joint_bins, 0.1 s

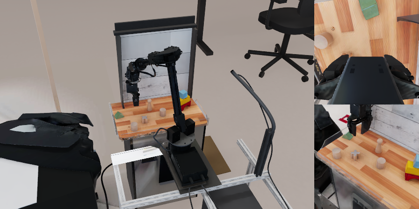R joints 19 16 18 2 59 -64, 309 93 87, -2 -1 -100, 98 -17 -2, 55. Camera -748 310 839, 78 -23 -59, -28 -96 0

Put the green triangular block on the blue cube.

132 131 125 128 129 117 255
